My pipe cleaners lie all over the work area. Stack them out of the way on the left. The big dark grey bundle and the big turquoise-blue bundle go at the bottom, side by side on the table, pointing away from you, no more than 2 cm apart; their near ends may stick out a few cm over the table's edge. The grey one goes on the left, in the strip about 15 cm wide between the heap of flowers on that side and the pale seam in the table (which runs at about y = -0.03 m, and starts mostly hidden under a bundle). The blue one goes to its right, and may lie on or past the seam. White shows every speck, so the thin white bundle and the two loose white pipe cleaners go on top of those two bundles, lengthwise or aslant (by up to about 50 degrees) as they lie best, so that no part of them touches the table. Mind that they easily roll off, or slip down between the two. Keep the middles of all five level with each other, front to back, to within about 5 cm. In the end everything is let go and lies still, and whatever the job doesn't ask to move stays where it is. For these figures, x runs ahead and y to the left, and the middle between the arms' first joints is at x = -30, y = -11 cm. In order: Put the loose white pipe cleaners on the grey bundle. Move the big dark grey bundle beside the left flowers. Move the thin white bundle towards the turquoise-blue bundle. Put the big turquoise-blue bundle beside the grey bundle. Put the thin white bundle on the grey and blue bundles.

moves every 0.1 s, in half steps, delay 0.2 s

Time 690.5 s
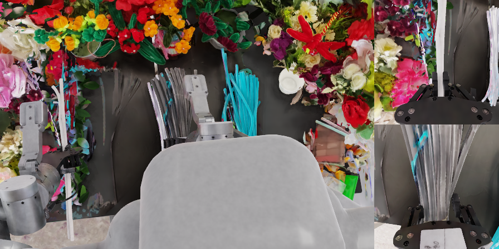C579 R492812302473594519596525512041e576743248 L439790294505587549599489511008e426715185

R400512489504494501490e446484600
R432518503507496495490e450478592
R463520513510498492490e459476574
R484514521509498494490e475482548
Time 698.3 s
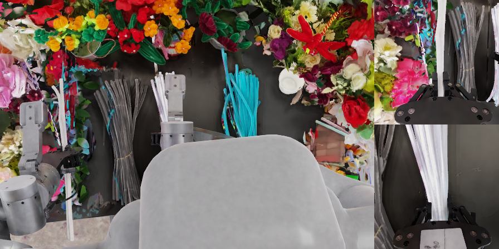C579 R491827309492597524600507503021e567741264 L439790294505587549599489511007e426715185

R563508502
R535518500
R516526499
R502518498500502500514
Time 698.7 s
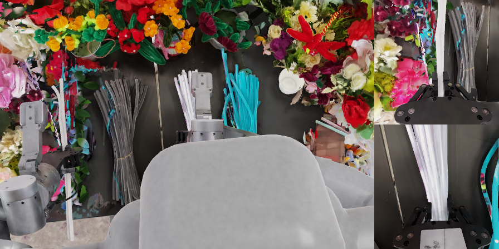C579 R504827310492597524600507502021e578741263 L439790294505587549599489511007e426715185

R500506498500502500514
R496500499500500500512
hold
hold
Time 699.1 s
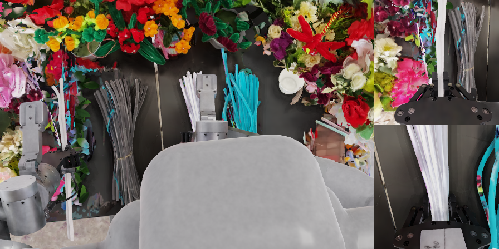C579 R506830310493597524600507502031e579741263 L439790294505587549599489511007e426715185

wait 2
R500482500500500500506
R500464498500500500506
R501444496505498497519
R501434494509496494516
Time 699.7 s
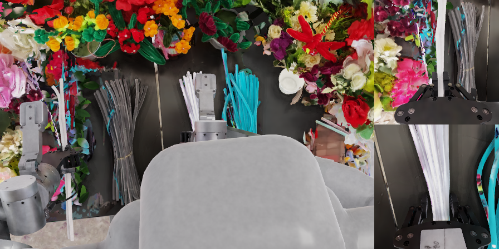C579 R505828310493597524600507502037e579741263 L439790294505587549599489511007e426715185

R498444491511496494518
R498458489509496494511
R500480492503498496506
R498494498
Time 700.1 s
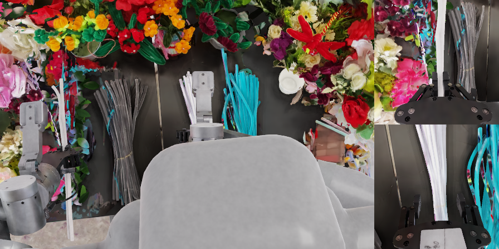C579 R506817309497595530600502504058e581741262 L439790294505587549599489511007e426715185

hold
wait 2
R500496500e500502492
R497486504499498504500e499504475
R499476508500498508500e497508451
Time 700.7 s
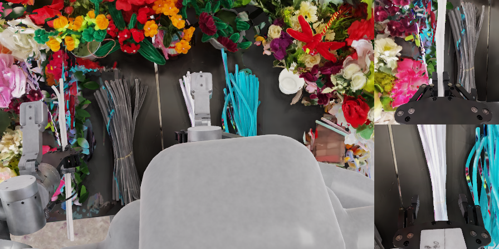C579 R506815308498595531600501505061e581741260 L439790294505587549599489511007e426715185

R514470513500500510500e497508430
R540472514497502507500e496506416
R571478513496504501500e495502409
R595488506497506495500e495496409
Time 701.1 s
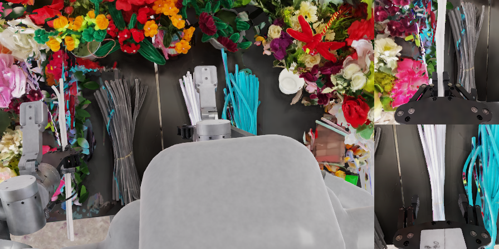C579 R508810311493595531600505507061e581742251 L439790294505587549599489511007e426715185

R605496494496506491500e497492418
R598502486494506489500e496490434
R565502488495504493500e498492459
R526500493e497496481
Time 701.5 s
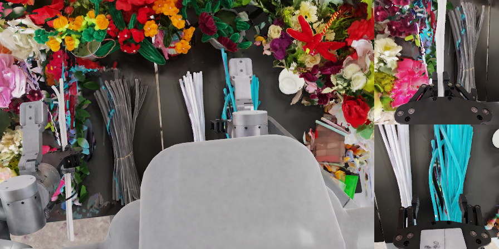C579 R526807312498596529600500506061e580741235 L439790294505587549599489511007e426715185

R504500499
hold
hold
hold
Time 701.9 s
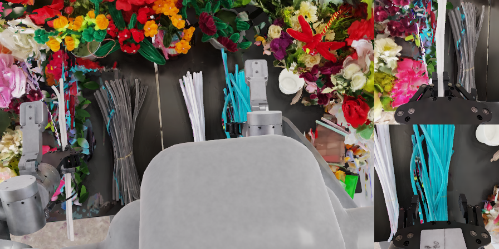C579 R532807311500596528600498504061e579741231 L439790294505587549599489511007e426715185

R498520500493502495505
R498540498485502491505
R496556501489500496500
R499566504
R504556501
R502542500
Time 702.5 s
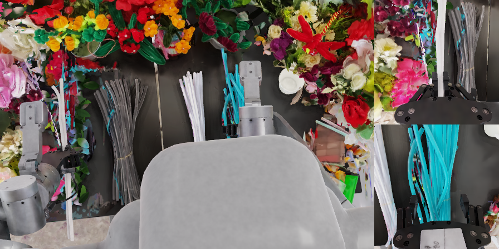C579 R531816311503598521600496504065e576742234 L439790294505587549599489511007e426715185

R500522502500500498460
R502508500500500498460
R500502502500500500460e509500508
R500500500500500500462e509500506
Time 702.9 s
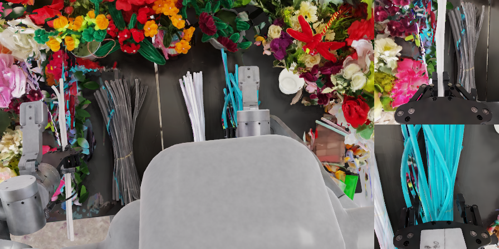C579 R532823311504598521600495504047e577742237 L439790294505587549599489511007e426715185

R500500500500500500463
R500500500500500500463
hold
R501480496
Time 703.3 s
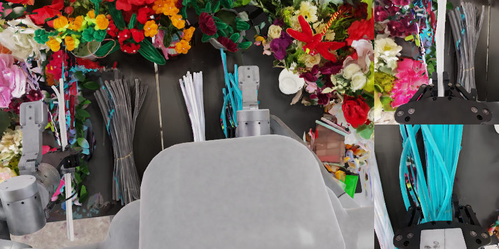C579 R532823311504598521600495504037e578742237 L439790294505587549599489511007e426715185

R500460488
R485444471501500504490
R473438458502500509490
R460454462501498515490
R454472473501498516490
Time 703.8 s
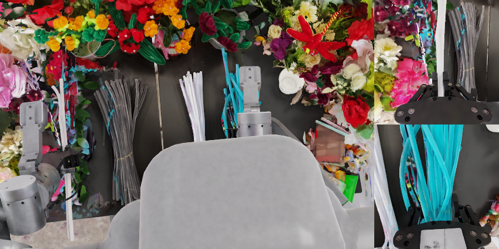C579 R531815308504598522600495504037e578741233 L439790294505587549599489511007e426715185

R470488486500500510490
R489496494
R496498499
R496498499
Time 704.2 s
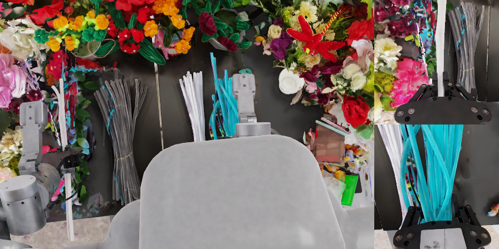C579 R525810304496597522600503504037e578740229 L439790294505587549599489511007e426715185

hold
hold
hold
hold
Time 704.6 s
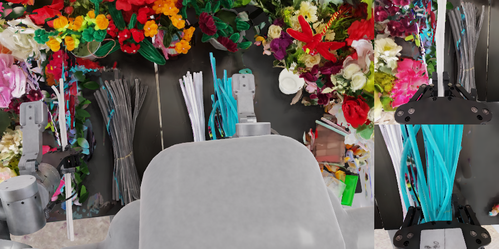C579 R525810303496597522600503504037e578741229 L439790294505587549599489511007e426715185

R481500503502500502490e500502508
R433498508500498510490e493510535
R380494510501494518490e485516570
R353490511501494518490e477516597
R357494503500492512490e472510615
R384500502500492502490e469502620
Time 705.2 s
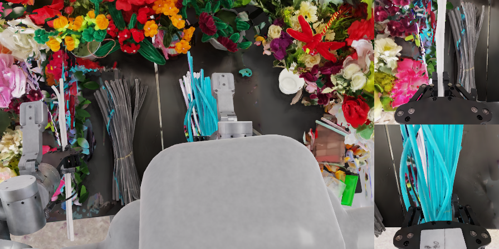C579 R508810303486597521599513504037e576742238 L439790294505587549599489511007e426715185

R422508503501494494490e472492613
R458512508504496491490e478488592
R484512511504496491490e489490559
R496506509e495494528
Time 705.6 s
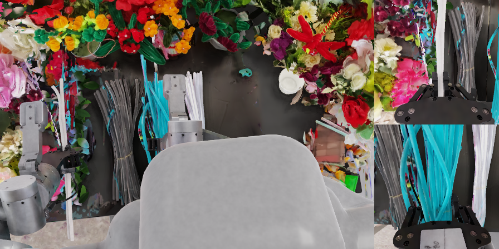C579 R487810302484597519599515506037e571743258 L439790294505587549599489511007e426715185

R501500506
hold
hold
hold
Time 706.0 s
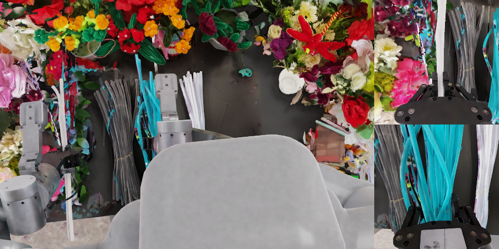C579 R486812303487597520599512508037e568741264 L439790294505587549599489511007e426715185

R500516512501500492490
R498532520501500482490
R494538521502500480490
R493532517503500486490
R498526512502500490490
R495522507e483490523
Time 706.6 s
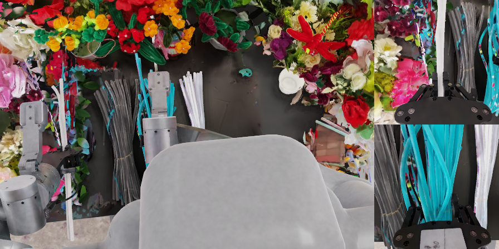C579 R485817306497598520600502508037e562741267 L439790294505587549599489511007e426715185

R491518502e489490524
R495514505
R495512503
R492508500
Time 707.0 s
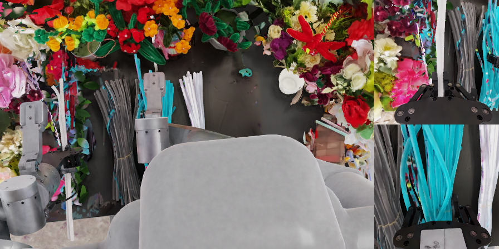C579 R484822307500598521600498508037e558739270 L439790294505587549599489511007e426715185

R488504500
R486502499
R490502500e492492519
R494502501e497492518
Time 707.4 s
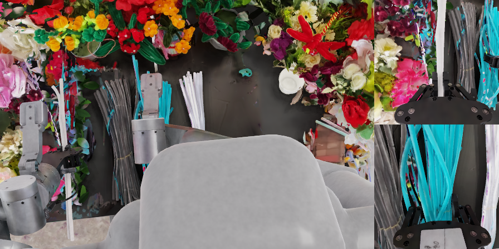C579 R483823307500598521600498508037e556739271 L439790294505587549599489511007e426715185

R499500504
hold
hold
hold
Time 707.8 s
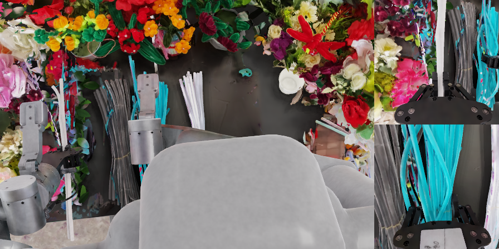C579 R481823307500598521600499508037e556738273 L439790294505587549599489511007e426715185

hold
R502502502500500500520
R502502500500500500520
R502480500501500504518
R498456500500500510505
R506440499502502521494e569500513
R518434499503502525493e590498511
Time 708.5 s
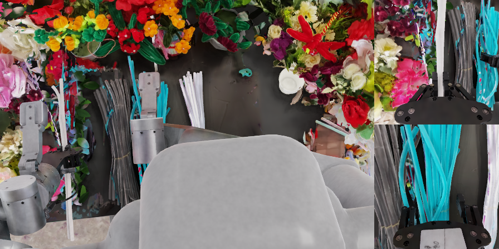C579 R482820307498598522600500508055e559738273 L439790294505587549599489511007e426715185

R529450506506502522488
R524466503505502517491
R517486497500502508494
R505494497
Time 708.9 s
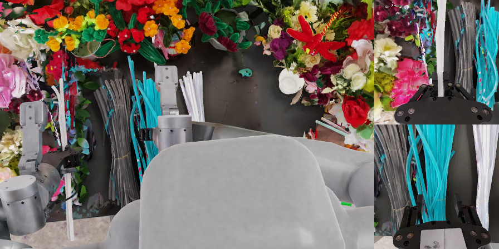C579 R485810308484596525599515507045e572738274 L439790294505587549599489511007e426715185

R496498497
R497500495
R497500495
R496500497
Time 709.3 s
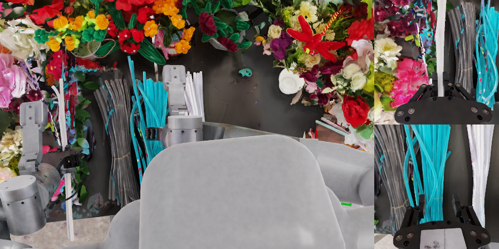C579 R487808308482595525598517506042e576738273 L439790294505587549599489511007e426715185

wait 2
R500498500500500502500e502504488
R505498507501500504500e504514458
R520502512503502507500e507524422
R551516512502506502500e510524394
R587532504499508494500e512518384
R599540494498508489500e510508396
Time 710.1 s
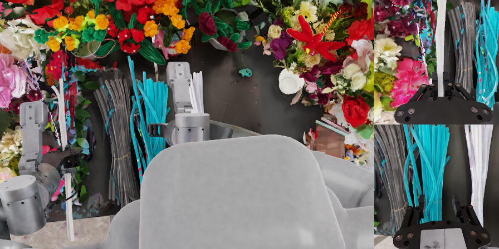C579 R489808311479594528598520507042e577741264 L439790294505587549599489511007e426715185

R578532488496506491500e508502428
R536516491497504495500e504500468
R508502500
hold
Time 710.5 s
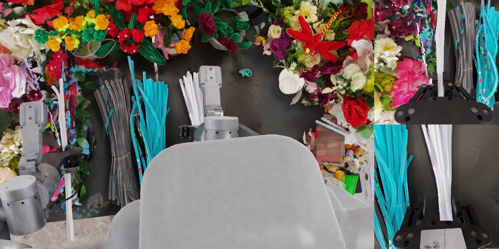C579 R505815310486595527599514503042e578743247 L439790294505587549599489511007e426715185

hold
hold
hold
hold
R502520498495500493500
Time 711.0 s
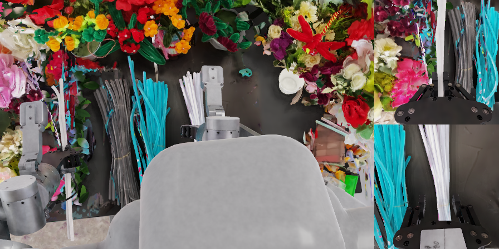C579 R505814311486595528599514502042e578743247 L439790294505587549599489511007e426715185

R502542498493500484500
R500548502494500489500
R497540504
R501534504
R502526502
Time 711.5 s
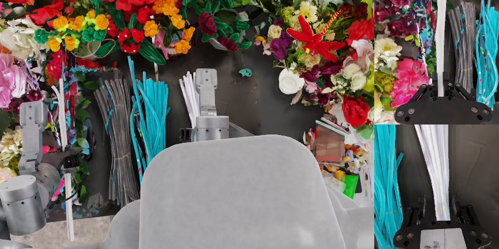C579 R505822310492597524600508502042e574743249 L439790294505587549599489511007e426715185

R500518502
R500516502
R500514502
R500512502
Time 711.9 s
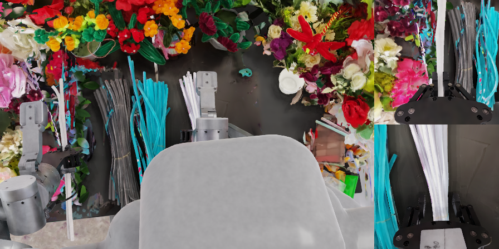C579 R506827310493597523600507502042e573743250 L439790294505587549599489511007e426715185

R502512502
R500512502
R500510502
R499506504502498500460
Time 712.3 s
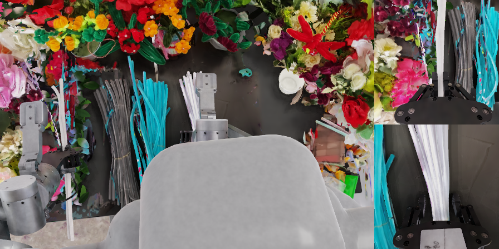C579 R506829310493597523600507502042e573743250 L439790294505587549599489511007e426715185

R499502504502498500460e508498514
R502502502500500498471e506498513
R505502505500500498479
R504500503500500500480
